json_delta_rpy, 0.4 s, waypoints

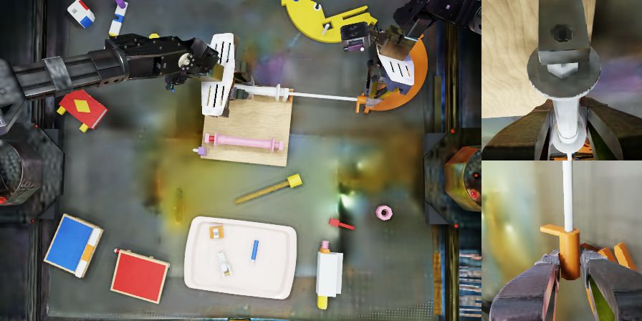R 155 -252 49, -59 26 -77, 78 -6 -62, 14. L 172 -12 45, -6 -49 -87, 99 -12 0, 15. Camera -6 -4 846, 4 1 -100, 1 -100 -1

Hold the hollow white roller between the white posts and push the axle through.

{"right": {"position": {"x": 0.5, "y": 6.3, "z": 0.5}, "rotation": {"roll": 0.3, "pitch": 0.1, "yaw": 0.4}, "grip": 0.00}, "left": {"grip": 0.00}}
